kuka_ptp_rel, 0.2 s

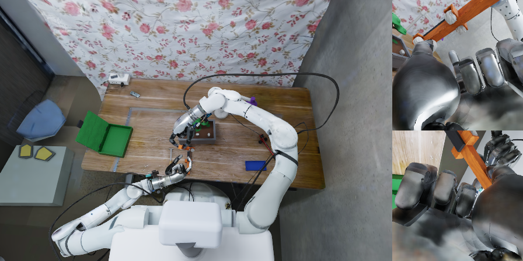R joints 44 -35 -102 -89 41 37 56, 348 71 371, -78 6 -63, -25 -95 21, 15, tips 33 -146 241, 32 -169 241, 29 -143 144, 51 -139 138, 63 -149 117. L joints 99 68 7 -132 158 31 16, 339 60 263, 95 -26 16, -29 -93 23, 29, tips -44 149 229, -42 188 229, -14 157 133, 6 159 130, 24 168 117. Camera -83 -30 1392, 45 3 -89, 4 -100 -1

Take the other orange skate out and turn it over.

R: GRIP(0.0)
L: PTP_REL {A1 0.51, A2 -0.47, A3 -0.45, A4 0.02, A5 0.16, A6 0.00, A7 0.45}
L: GRIP(32.1)
